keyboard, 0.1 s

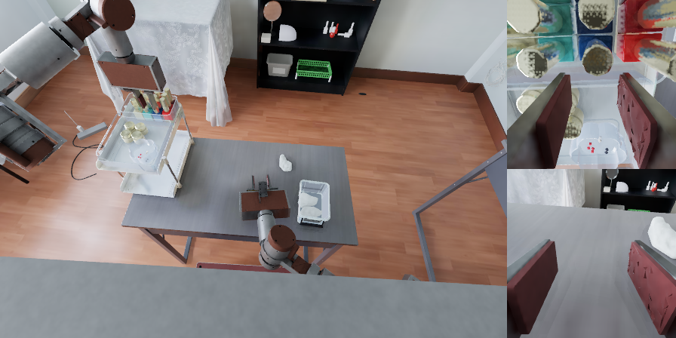R 25 738 422, -7 31 95, 100 0 7, 45. L -332 536 581, 0 100 0, 99 0 -15, 29. Base. Head 3 58. Camera 790, 0 85 53, 100 0 0

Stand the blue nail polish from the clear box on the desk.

R> f1 w1 x1 L> f1 x1
